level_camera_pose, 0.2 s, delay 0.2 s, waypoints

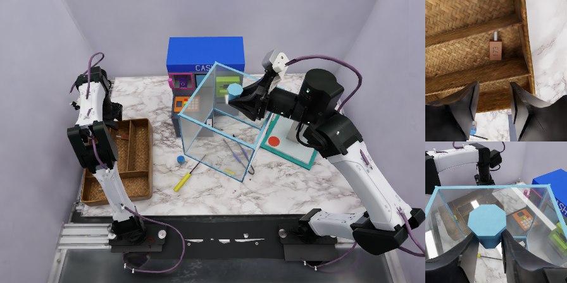R 50 497 409, -89 2 45, 45 0 89, 26. L -405 853 573, -25 97 4, 14 -1 99, 37. Camera 979, -1 87 49, 100 1 0
R513624352411502545545500589026 L399713393475597504514499599037

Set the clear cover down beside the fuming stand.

R526616362425500566566499575000 L399713393475597504515500599037
